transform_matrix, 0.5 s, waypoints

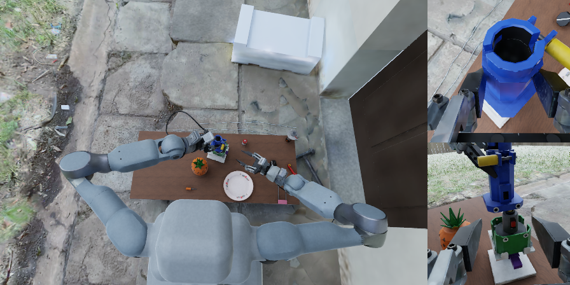R 380 -160 376, 50 85 -17, 86 -51 0, 54. L 444 -39 401, 34 -62 -71, -88 -48 0, 44. Camera 70 -38 1529, 31 1 -95, 3 -100 0
right matrix: 0.092 0.860 0.501 0.380 0.149 -0.510 0.847 -0.160 0.985 -0.003 -0.175 0.376; gripper: 0.054
left matrix: 0.346 -0.875 0.338 0.444 -0.623 -0.483 -0.615 -0.039 0.702 0.002 -0.712 0.401; gripper: 0.044

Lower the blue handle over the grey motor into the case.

right matrix: 0.091 0.861 0.500 0.379 0.150 -0.508 0.848 -0.160 0.984 -0.002 -0.176 0.376; gripper: 0.055
left matrix: 0.332 -0.884 0.330 0.453 -0.623 -0.468 -0.626 -0.051 0.708 0.002 -0.706 0.396; gripper: 0.032
